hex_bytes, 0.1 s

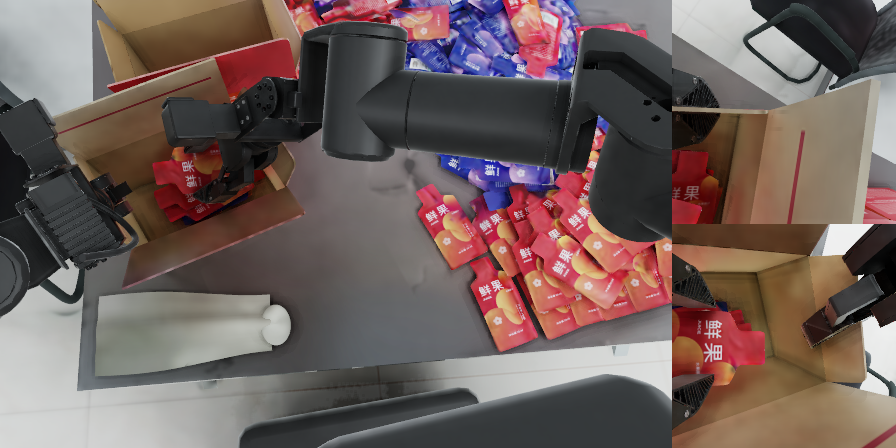R -197 716 310, -63 77 -3, -25 -16 95, 60. L -320 714 266, -26 87 42, 85 0 53, 4. Camera 833, 0 95 30, 100 0 0

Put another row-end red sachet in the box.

7CC80483180B7F97FD8A0800800800800800800FFF
